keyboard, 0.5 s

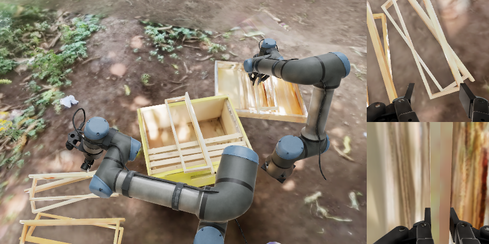R 468 1262 1293, -5 100 -2, 100 5 -7, 23. L -385 1012 570, -34 94 10, 29 0 96, 57. Camera 1349, 0 79 61, 100 0 0

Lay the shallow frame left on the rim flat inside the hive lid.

R> r50 s4 e6 x23 L> x1
